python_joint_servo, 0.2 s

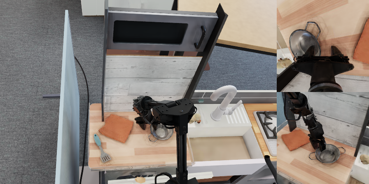R joints 16 29 23 -24 52 51, 289 32 21, -12 -37 -92, 29 87 -39, 41. Camera -196 252 913, 59 -17 -79, -11 -99 13
arm.servo_j([0.275, 0.499, 0.400, -0.415, 0.908, 0.897])
arm.gripper.move(0.041)

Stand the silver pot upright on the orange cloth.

arm.servo_j([0.272, 0.504, 0.408, -0.419, 0.897, 0.904])
arm.gripper.move(0.040)
